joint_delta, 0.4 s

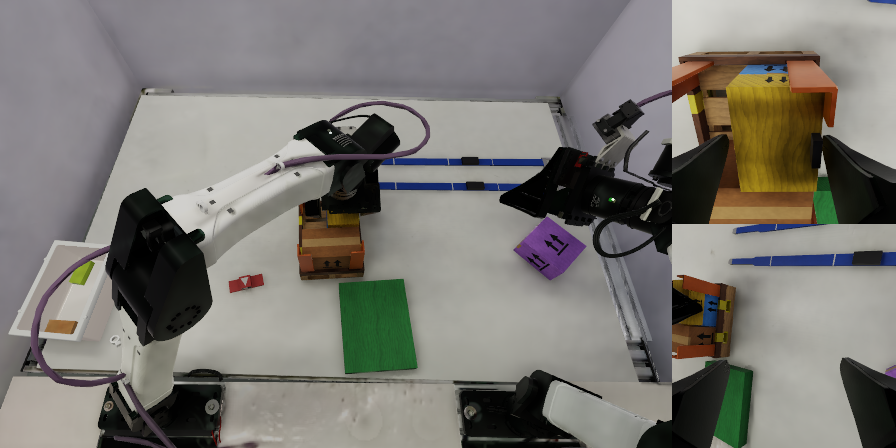R joints -22 75 59 -36 -45 -5, 318 -308 198, 67 49 -55, 20 -84 -50, 91. L joints -46 123 108 -59 -18 -46, 349 2 103, 42 4 -91, 8 -100 -1, 76. Camera 9 3 706, 45 1 -89, 2 -100 -1

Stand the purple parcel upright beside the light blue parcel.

R600749793141814204501 L491444548433505500499
